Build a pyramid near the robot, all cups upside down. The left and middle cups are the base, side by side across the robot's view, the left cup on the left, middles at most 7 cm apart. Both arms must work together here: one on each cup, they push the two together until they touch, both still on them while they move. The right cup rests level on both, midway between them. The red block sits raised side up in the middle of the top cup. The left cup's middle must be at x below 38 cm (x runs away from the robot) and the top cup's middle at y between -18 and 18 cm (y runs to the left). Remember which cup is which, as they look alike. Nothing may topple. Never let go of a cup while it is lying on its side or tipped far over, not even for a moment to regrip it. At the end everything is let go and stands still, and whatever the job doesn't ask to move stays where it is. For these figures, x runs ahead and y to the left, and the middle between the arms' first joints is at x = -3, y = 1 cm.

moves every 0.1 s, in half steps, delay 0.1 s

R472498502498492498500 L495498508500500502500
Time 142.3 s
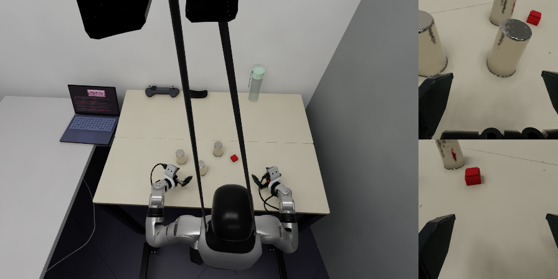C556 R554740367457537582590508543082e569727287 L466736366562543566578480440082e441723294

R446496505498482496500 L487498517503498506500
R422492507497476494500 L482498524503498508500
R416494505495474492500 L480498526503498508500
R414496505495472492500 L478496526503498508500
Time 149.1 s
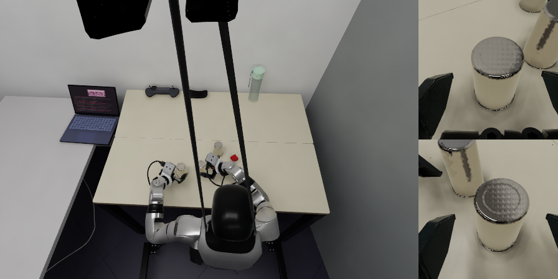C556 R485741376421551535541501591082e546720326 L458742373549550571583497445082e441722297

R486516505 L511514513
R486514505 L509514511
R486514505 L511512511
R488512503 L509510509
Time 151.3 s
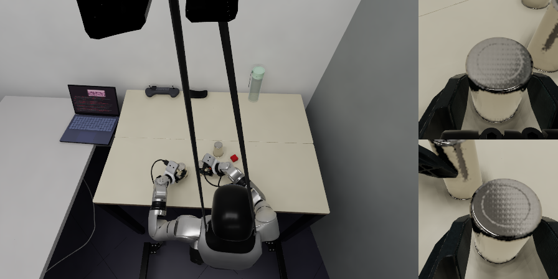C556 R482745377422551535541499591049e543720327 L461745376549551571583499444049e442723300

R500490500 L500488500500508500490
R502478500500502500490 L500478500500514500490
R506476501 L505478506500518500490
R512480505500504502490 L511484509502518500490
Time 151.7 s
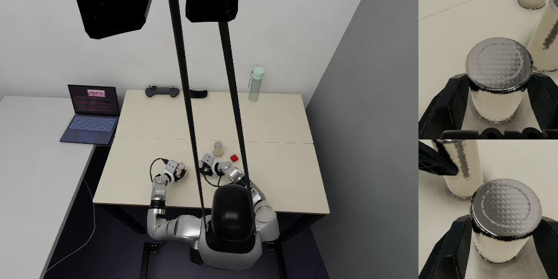C556 R482743377422552535541499591049e544720327 L461743376551552569580499440049e442722301

R539488507498506502490 L522492520502524498490
R563490509498508502490 L529496528500530500490
R555494505498506502490 L520502522500522500490
R534494501500504504490 L517512509498520502490
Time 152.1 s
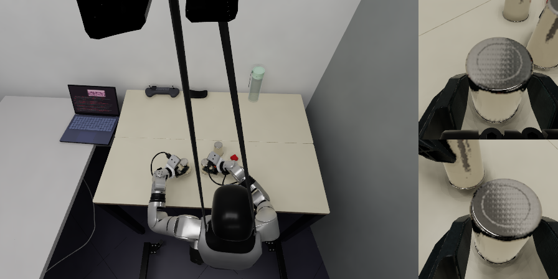C556 R489742379424553539545498589049e548720326 L465740380562549561570499429049e442720307

R524496502 L520516502498520502490
R522510504500504502490 L532518503500528500490
R512520503498504504490 L538526499500532500490
R504520502 L528522498500524500490
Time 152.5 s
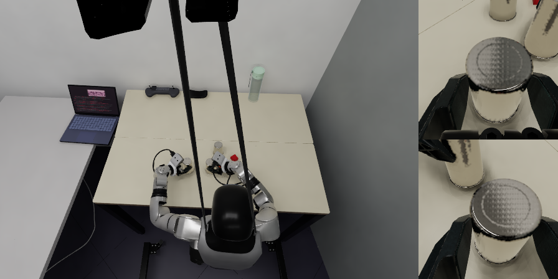C556 R494743379425552540546498589049e551721325 L469743380570550551560499420049e444719312

R494512503500504502490 L526514496500520500490
R488502503 L526504498500518500490
R486502501500504500490 L530502497500518500490
R490502501 L526502496500516500490
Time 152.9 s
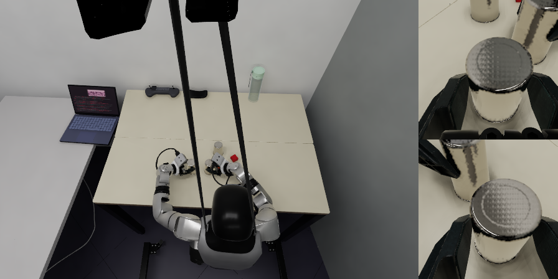C556 R492745379424551541547499588049e550722324 L474745380575550543550499413049e446719316

R490502501 L522502496500514500490
R494502503 L516502499500510500490
R494502503500502498490 L514502499500508500490
R494502503 L516500499500510500490
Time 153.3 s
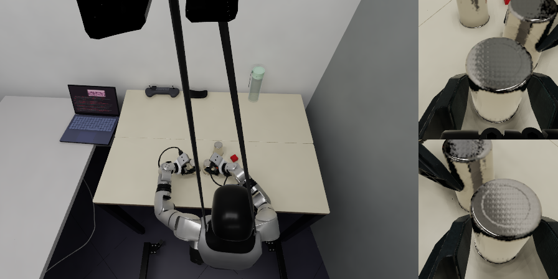C556 R490745379425551542548500587049e548722324 L477745380578550537543500410049e447719318

R492502501500504498490 L520502496498512500490
R494502501 L516502499498510498490
L510502499
L508502497
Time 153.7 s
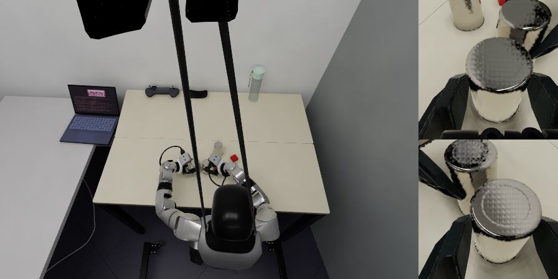C556 R489745379426551543550499587049e547722324 L479745380579551534539500408049e448718319

L508502495
L508502495
L508502495
L508502497
L508502497
L506502497
L506502497
L506502497
L506502497
L506502497
L506502497
L506502497
L506502497
L506502497
L506502497
R500500498500500500520 L506502497500500500518
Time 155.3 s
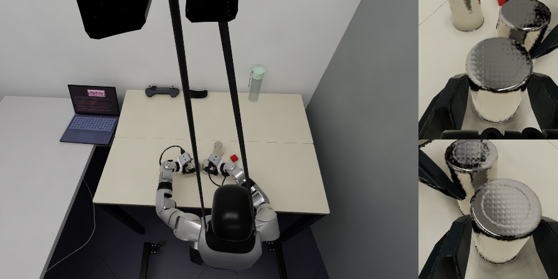C556 R489745379426551544550499586049e547722324 L479745380579551533539500408049e448718319

R500502498500500500520 L506502497500500500518
R500500500500500500517 L504502498500500500516
R502498502 L489492507
R502498502 L489492507
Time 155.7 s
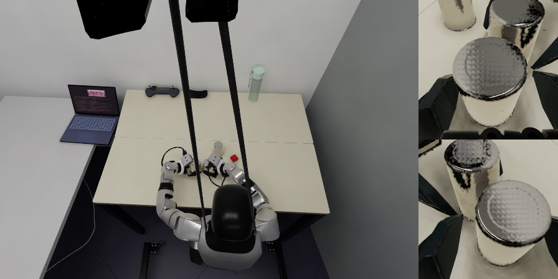C556 R489745379426552543550499586067e547722324 L481746378580551530537498407066e449719319

R502496502 L493492507
R502498502 L494494505
R517482492 L488486499
R535464483 L479478494
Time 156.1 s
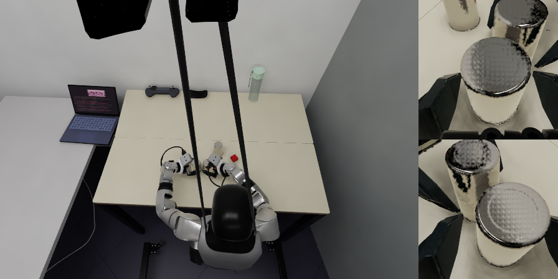C556 R489745379426552544550498587067e548722324 L480745379580551532538499407066e448718319

R546448478 L467466485
R542442478498502504500 L460460479
R534452493499506506500 L458456480500498496500
R527462508499510506500 L460458481501496492500
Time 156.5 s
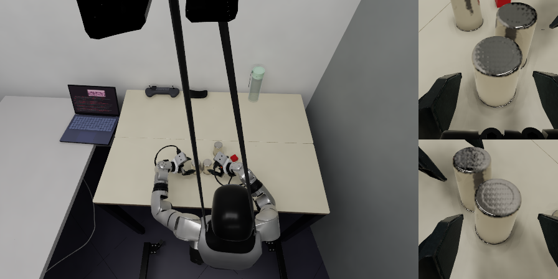C556 R497737376427551545551497586067e553722323 L474739377579551533538501408066e444716316

R531476535501522506500 L462464483503490488500
R541484555503532508500 L463464485505486486500e473486468
R546494564505536508500 L467466487507486485500e475486468
R544498562505534508500 L471470490507488485500
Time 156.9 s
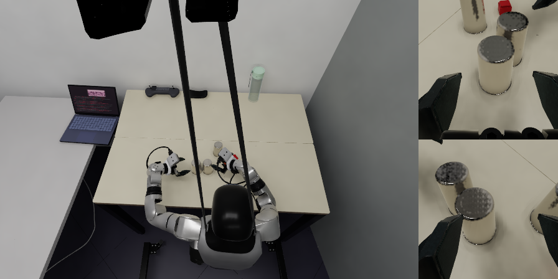C556 R502733382431548554561499579067e553721323 L467734374580546538543500410066e440714312

R539502555504530504500 L479476494507490487500
R525502534502520504500 L484484497503492492500
R523500528502516502500 L486486497504494496500
R520496526504514502500 L486488495502494496500
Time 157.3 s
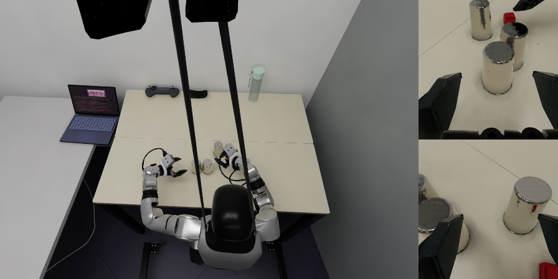C556 R507733389438545565572500569067e552722324 L464730373581540544548500412066e438713308

R520500526502514502500 L483490493502492496500
R516496523504512502500 L486492495502494496500
R514496521502510502500 L488494497502494496500
R512496519502510500500 L488494497502496496500
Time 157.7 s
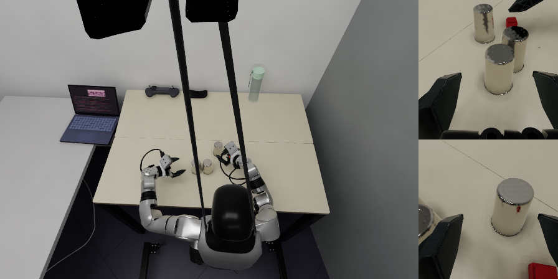C556 R509733393442544569577500564067e551722324 L462728372580537546550500413066e437713307

R512498519502510500500 L488494497500496498500
R512498517502510500500 L488494497502496498500e491488491
R509496513502506500500 L490498495
R507496509 L494502497
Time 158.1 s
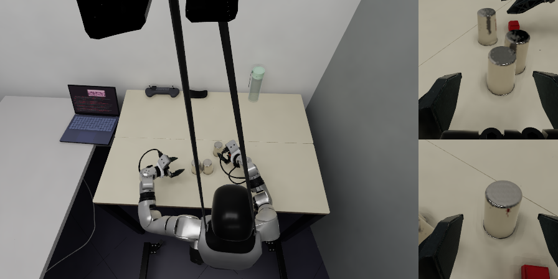C556 R511733395446543572580500560067e550721324 L461727372580535549552500414066e437712306

R505496506 L498504498
R504498504 L496504498
R502496504 L496504498
R502496504 L496504498
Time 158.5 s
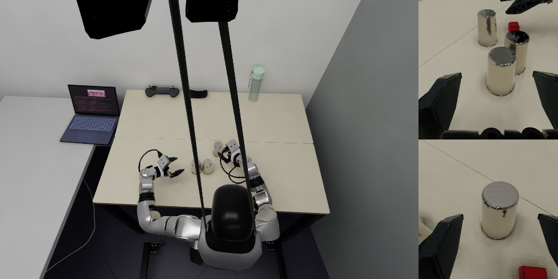C556 R511733396446543573580500559067e550721325 L461726372580534549552500414066e436712305

L496504498
L496504498
L498504498
L498502500
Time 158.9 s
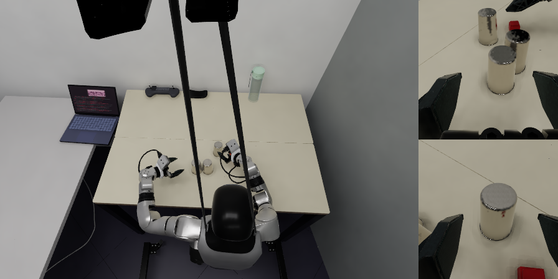C556 R512733396447543573581499559067e550721325 L460727372580535549552500415066e436712305

hold
hold
hold
hold
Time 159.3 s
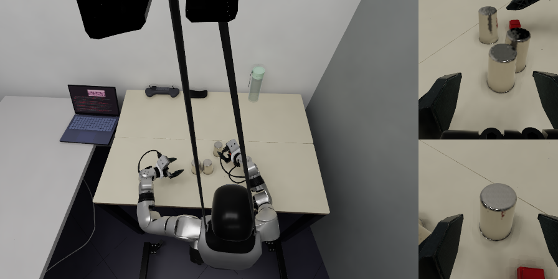C556 R512733397447543573581499559067e550721325 L460727372580535549553500415066e436712305

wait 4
R489518513500500500514
R480532526500500500514
R482530524500500500508
R482530520
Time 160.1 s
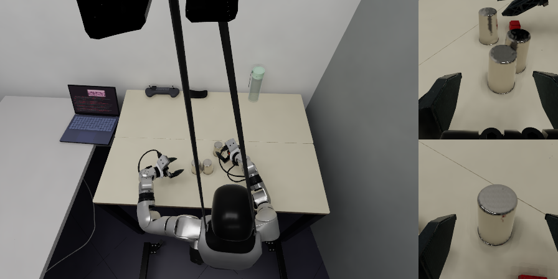C556 R510735399447542573581500559081e548720326 L460727372580535549553500415066e436712305

R481526518
R479526518
R483524516
R487520513
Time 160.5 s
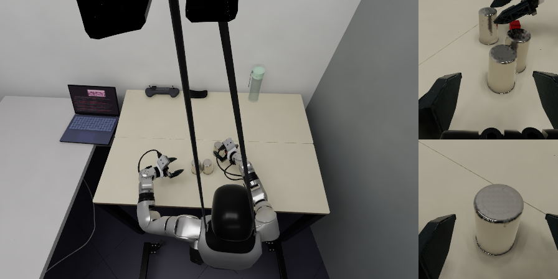C556 R508739403447542574581500558081e545718328 L460727372580535549553500415066e436712305

R487516509
R489514509
R487514507
R487512509
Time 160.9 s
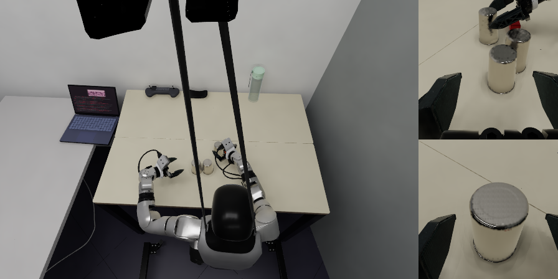C556 R506742405447543574581499558081e543716330 L460727372580535549553500415066e436712305

R490510505
R494506503
R494502501
R494498501
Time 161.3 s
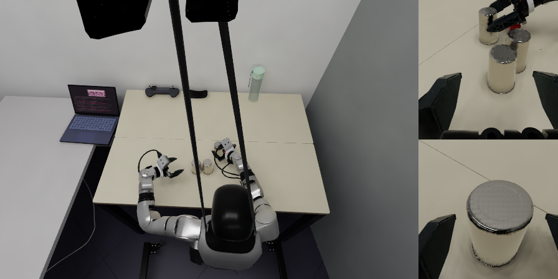C556 R506744406448543574581499558081e541715331 L460727372580535549553500415066e436712305

R494498499
R494498499
R494498499
hold
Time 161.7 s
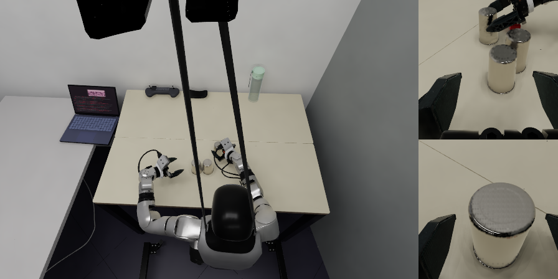C556 R505744406447542574581499559081e541715331 L460727372580535549553500415066e436712305

hold
hold
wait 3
R500500500500500500460
R500500500500500500460
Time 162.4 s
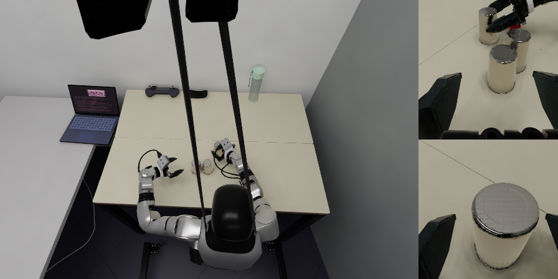C556 R505744406447542573581499559074e541715331 L460727372580535549553500415066e436712305

R500500500500500500460
R502500500500500500460
R500500500500500500460
R500500500500500500460
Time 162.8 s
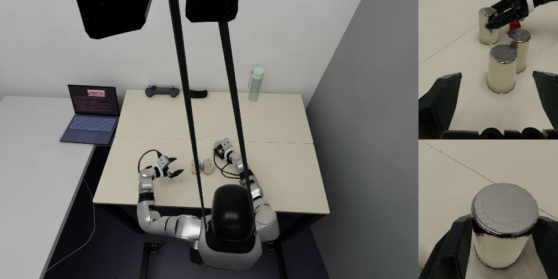C556 R505744406447542573581499559049e541715331 L460727372580535549553500415066e436712305

R500476498500496500490
R498452496500492500490
R493426491500486500490
R487414487500484502490
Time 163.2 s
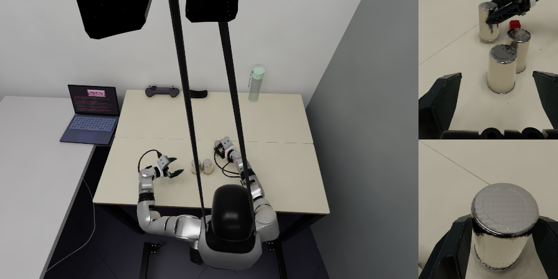C556 R505739406445543572579498561049e542714331 L460727372580535549553500415066e436712305

R478422480500484502490
R471440470500486502490
R458442451498482502490
R449430440500480502490
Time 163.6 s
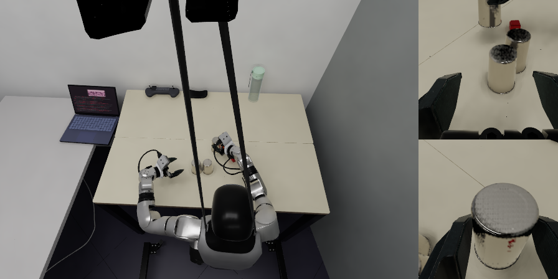C556 R501727402439542567573498568049e544713332 L460727372580535549553500415066e436712305

R446432432498480502490
R444434435500480502490
R453458446500484502490
R466480459498488500490
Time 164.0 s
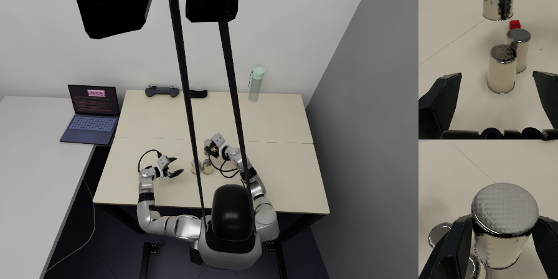C556 R492716391431542559564498577049e543712333 L460727372580535549553500415066e436712305

R475502466498492500490
R477514468498492500490
R480516474500494502490
R482512479500494502490
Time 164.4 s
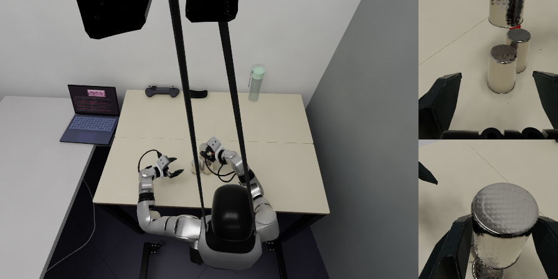C556 R487717385428543555560499580049e541714332 L460727372580535549553500415066e436712305

R484508483
R487506487500496502490
R489506489
R489506489500496500490
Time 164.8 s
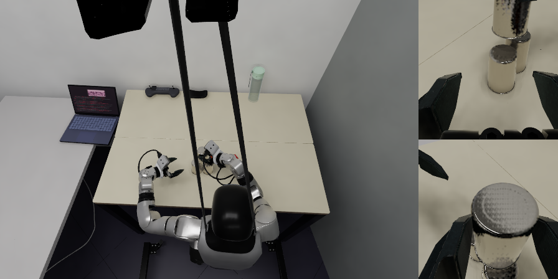C556 R484718382426542553558499582049e541716330 L460727372580535549553500415066e436712305

R489506489
R491506493
R496502496
hold
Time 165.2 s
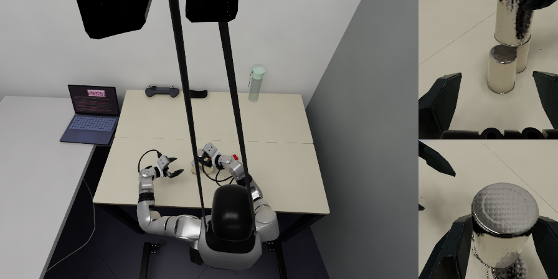C556 R483720380425543551556498583049e540716330 L460727372580535549553500415066e436712305

hold
hold
hold
R502506500
R502512502
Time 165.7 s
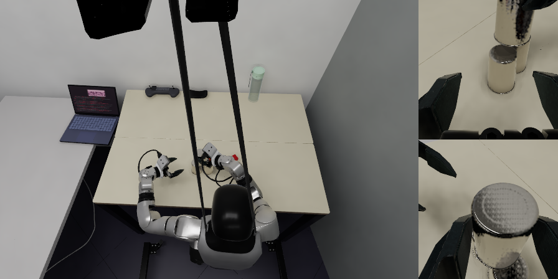C556 R482720380425543551556499583049e540717329 L460727372580535549553500415066e436712305

R500512502
R500512502
R502516502
R502514502
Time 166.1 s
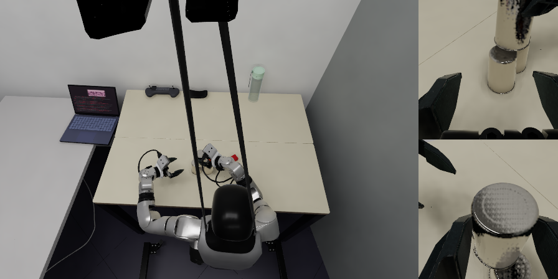C556 R482722379425542551556499583049e540718329 L460727372580535549553500415066e436712305

R502508504
R502504504
hold
hold
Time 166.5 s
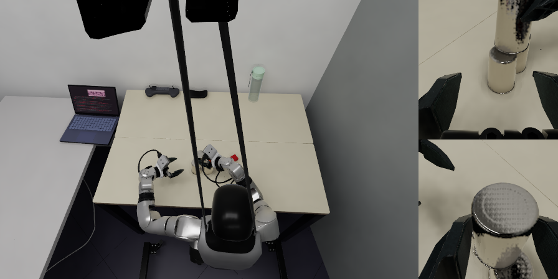C556 R482723380425542551556499583049e541718328 L460727372580535549553500415066e436712305

hold
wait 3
R500500500500500500524
R500500500500500500524
R500500500500500500521
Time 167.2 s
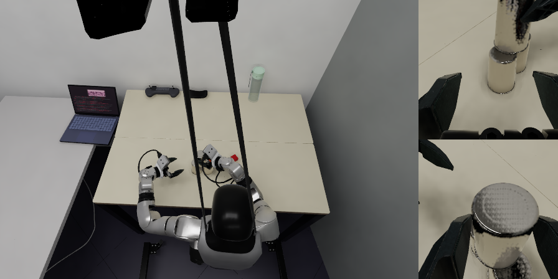C556 R482723380425542551556499583060e541718328 L460727372580535549553500415066e436712305

hold
hold
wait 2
R519488486
R538476475
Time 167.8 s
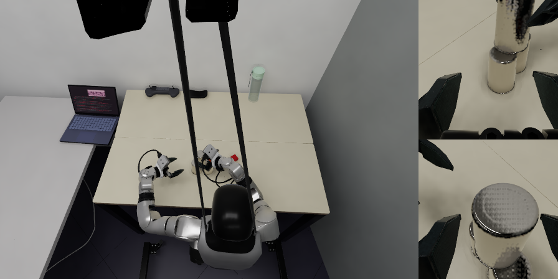C556 R483723380425542552556499583072e541718328 L460727372580535549553500415066e436712305

R553468467
R551468463
R548484478496502502500
R543500490496506502500
